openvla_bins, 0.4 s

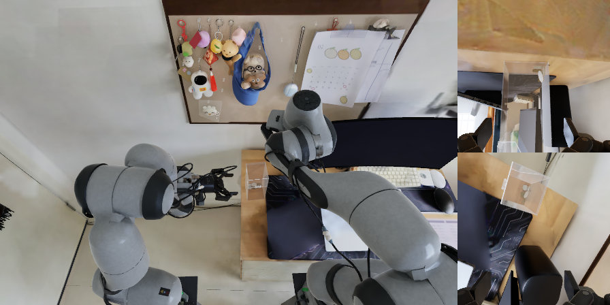R 216 -22 996, 5 32 95, -43 -85 31, 89. L 30 142 1181, 91 5 41, -20 -81 55, 89. Camera 1159, -3 -56 -83

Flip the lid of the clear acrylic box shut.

128 128 128 128 128 128 255 121 125 122 128 128 128 255
